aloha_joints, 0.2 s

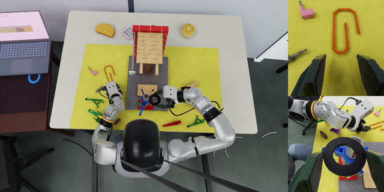R joints -90 -95 75 -20 79 13 53, 231 -64 208, 2 87 -48, 100 -2 1, 53. L joints -28 22 -17 -9 -52 37 60, 364 168 25, 81 30 -51, 34 -94 -1, 41. Camera -5 0 1024, 30 -1 -96, 0 -100 1
[-0.481, 0.380, -0.295, -0.152, -0.907, 0.646, 1.047, 0.51, -1.575, -1.651, 1.314, -0.357, 1.383, 0.229, 0.929, 0.67]

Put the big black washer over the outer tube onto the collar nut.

[-0.481, 0.380, -0.295, -0.152, -0.907, 0.646, 1.047, 0.51, -1.620, -1.551, 1.289, -0.278, 1.388, 0.309, 0.926, 0.16]
